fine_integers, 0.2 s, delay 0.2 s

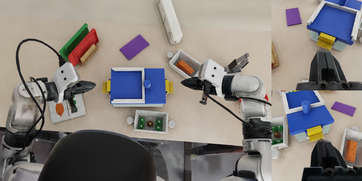R 307 -130 85, 13 81 -57, 99 -15 1, 0. L 257 130 80, 45 -69 -56, -83 -56 1, 0. Camera 76 -27 682, 30 5 -95, 17 -99 0
30735,-13003,8524,-17846,-15392,-9327,0,25733,13043,8017,21556,-11397,11287,0

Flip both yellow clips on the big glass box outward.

30058,-10776,5484,-17759,-15586,-9090,0,26106,10872,5151,21506,-11596,11336,0
